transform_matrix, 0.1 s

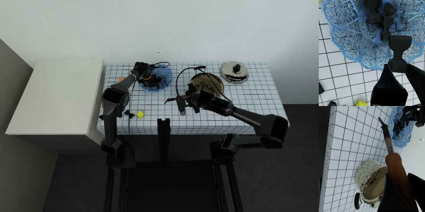R 225 -103 270, 55 13 -83, 79 24 56, 30. L 411 88 113, 18 -22 -96, -14 -97 19, 32. Camera -197 43 1008, 46 1 -89, -3 -100 -2
right matrix: -0.278 0.788 0.549 0.225 0.960 0.245 0.134 -0.103 -0.029 0.564 -0.825 0.270; gripper: 0.030
left matrix: 0.974 -0.140 0.177 0.411 -0.100 -0.971 -0.216 0.088 0.202 0.193 -0.960 0.113; gripper: 0.032

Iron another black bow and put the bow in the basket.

right matrix: -0.268 0.780 0.566 0.227 0.963 0.212 0.164 -0.098 0.008 0.589 -0.808 0.277; gripper: 0.000
left matrix: 0.971 -0.024 0.237 0.436 0.016 -0.986 -0.165 0.068 0.238 0.164 -0.957 0.098; gripper: 0.000
